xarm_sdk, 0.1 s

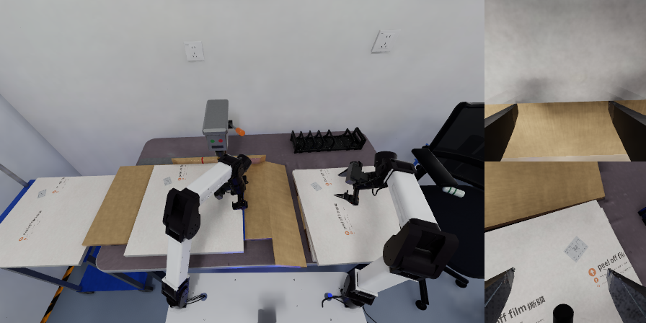R 348 -310 190, 40 48 -78, 90 -38 23, 88. L 349 72 91, 0 -18 -98, 100 3 -1, 87. Camera -119 55 863, 67 2 -75, 0 -100 -3
right.set_servo_cartesian([347.8, -309.6, 189.7, 163.6, -36.0, 76.8])
right.set_gripper_position(848)
left.set_servo_cartesian([349.3, 72.1, 90.8, -179.7, 10.1, 91.5])
left.set_gripper_position(845)

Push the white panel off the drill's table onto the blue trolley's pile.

right.set_servo_cartesian([339.0, -345.5, 178.0, 164.9, -30.3, 79.0])
right.set_gripper_position(850)
left.set_servo_cartesian([348.4, 136.7, 81.9, -179.2, 2.1, 92.9])
left.set_gripper_position(850)
